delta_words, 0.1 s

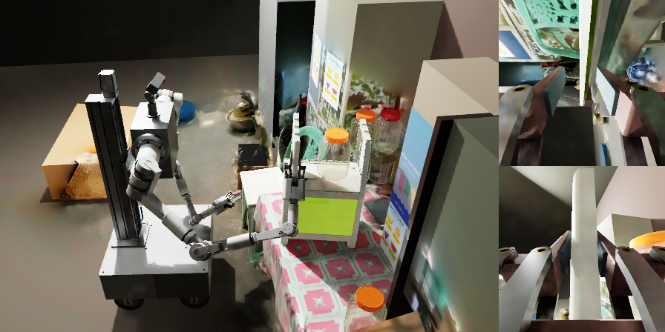R 191 982 1518, 7 -63 77, 100 2 -7, 24. L -62 1634 2083, 72 1 69, -1 100 0, 39. Base. Head -7 35. Camera 1467, 0 56 83, 100 0 0

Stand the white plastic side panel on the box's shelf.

R down 2 near 1 tipaway 0 close 24 L close 1 B500500500
